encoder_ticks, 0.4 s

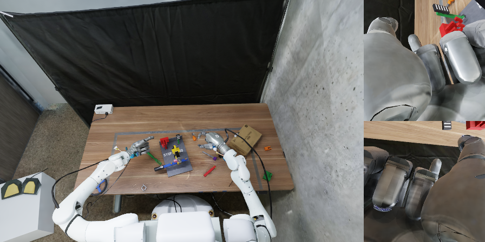R joints -61 -35 -1 -129 -26 -12 33, 530 -117 244, 22 57 -79, -97 8 -21, 37, tips -44 -142 232, -41 -187 234, -13 -144 130, 6 -146 130, 25 -150 123. L joints 29 81 42 -116 -115 20 15, 576 178 241, 39 -92 6, 37 9 -93, 23, tips -35 146 235, -35 176 234, -12 143 138, 9 144 134, 28 149 125. Camera -86 2 1391, 56 -1 -83, -4 -100 -2
1350,1648,2041,578,1754,1909,2423,37,-44,-142,232,-41,-187,234,-13,-144,130,6,-146,130,25,-150,123,2377,2971,2528,724,744,2272,2217,23,-35,146,235,-35,176,234,-12,143,138,9,144,134,28,149,125

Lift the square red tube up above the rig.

1264,1549,2094,596,1743,2041,2400,40,-44,-142,232,-41,-187,234,-13,-144,130,6,-146,130,25,-150,123,2493,3054,2477,609,825,2069,2237,26,-35,146,234,-35,175,233,-12,143,138,9,144,134,28,149,125
